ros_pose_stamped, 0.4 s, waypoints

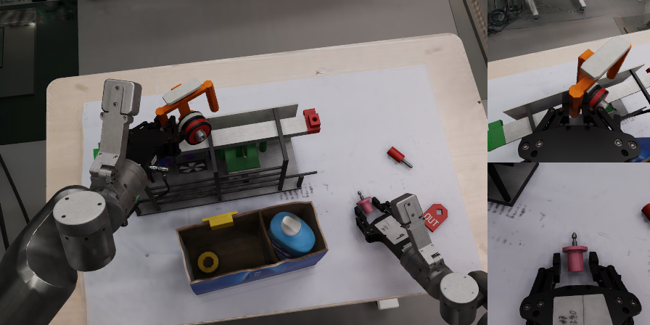R 424 -305 16, 81 31 -50, 36 -93 0, 35. L 533 64 296, 78 -34 -53, -31 -94 14, 14. Camera 175 -16 1030, 35 -5 -93, -13 -99 0
right_pose: {position: {x: 0.4240, y: -0.3046, z: 0.0158}, orientation: {x: -0.851, y: -0.159, z: -0.492, w: 0.089}}
right_gripper: {position: 0.0354}
left_pose: {position: {x: 0.5325, y: 0.0637, z: 0.2956}, orientation: {x: 0.868, y: -0.107, z: 0.464, w: 0.139}}
left_gripper: {position: 0.0139}

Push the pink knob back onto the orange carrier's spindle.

right_pose: {position: {x: 0.4248, y: -0.3045, z: 0.0145}, orientation: {x: -0.851, y: -0.158, z: -0.493, w: 0.090}}
right_gripper: {position: 0.0000}
left_pose: {position: {x: 0.5326, y: 0.0637, z: 0.2956}, orientation: {x: 0.868, y: -0.107, z: 0.464, w: 0.139}}
left_gripper: {position: 0.0000}
